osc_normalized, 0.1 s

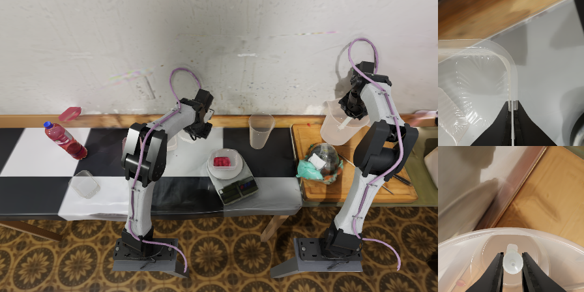R 479 -472 156, 25 -36 -90, -84 -54 -1, 15. L 447 144 72, 29 3 -96, -38 -91 -14, 1. Camera -120 44 883, 53 2 -85, 0 -100 -2

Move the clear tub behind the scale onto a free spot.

[-0.001, -0.003, 0.001, 0.000, 0.000, 0.000, 0.76, -0.009, 0.007, 0.038, 0.000, 0.000, 0.000, 1.00]
